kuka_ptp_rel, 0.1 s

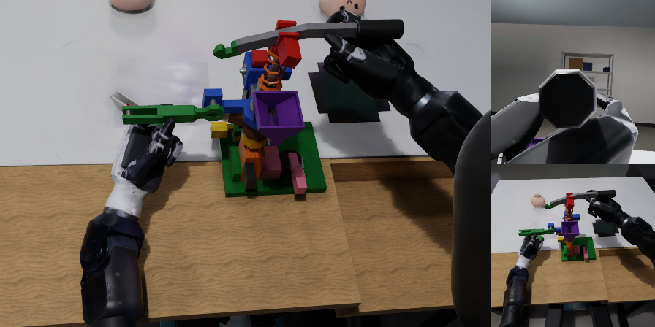R joints -53 -32 42 3 78 0 -6, 518 -21 352, -8 91 41, 100 7 6, 9, tips -4 100 166, -3 130 182, -16 93 120, -33 96 122, -55 97 120. L joints -22 8 8 19 -54 0 -28, 499 176 196, 7 -59 80, 99 10 -1, 16, tips 0 114 157, 0 155 167, 8 104 106, 27 105 107, 46 109 110. Camera 3 195 849, 53 -16 -83, -9 -99 13

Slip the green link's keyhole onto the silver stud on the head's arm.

R: GRIP(0.0)
L: PTP_REL {A1 -0.50, A2 0.06, A3 0.03, A4 0.74, A5 -0.01, A6 -0.17, A7 -0.19}
L: GRIP(0.0)
